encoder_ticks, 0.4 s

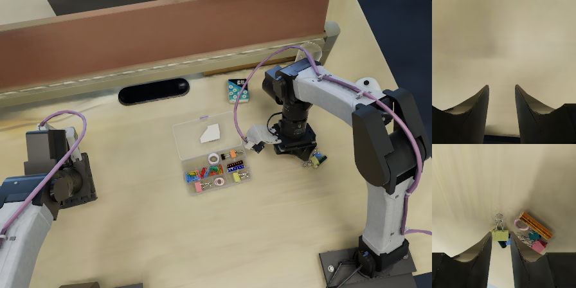R joints 19 121 86 -77 -8 -77, 277 -222 41, -40 2 -92, 91 8 -40, 21. L joints -3 70 48 -46 -4 -8, 240 303 109, 39 5 -92, 11 -99 0, 30. Camera 3 43 868, 38 -6 -92, -16 -99 0
2268,3425,3023,1175,1951,1174,21,2011,2840,2599,1526,2004,1952,30

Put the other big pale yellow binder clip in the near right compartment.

2285,3388,2973,1213,1964,1177,21,2011,2840,2599,1526,2004,1952,30
